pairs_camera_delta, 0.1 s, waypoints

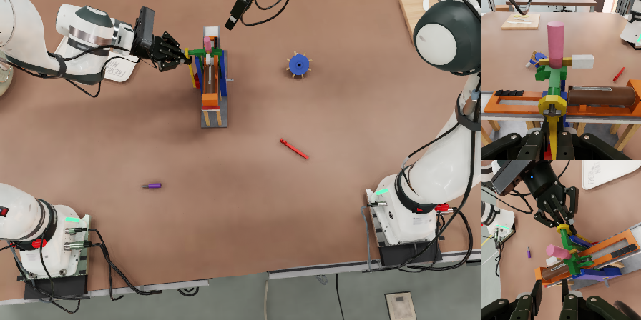R -25 -374 957, -55 64 54, 20 -53 82, 27. L -162 -308 1074, 86 17 49, 2 93 -36, 12. Camera 1088, -1 -33 -94

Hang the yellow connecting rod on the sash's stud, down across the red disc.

R: position x=+0 y=+0 z=+0 rotation rx=+0.0 ry=-0.1 rz=+0.2 grip=-1 | L: position x=-2 y=+2 z=-2 rotation rx=+1.6 ry=-0.5 rz=+0.1 grip=+14
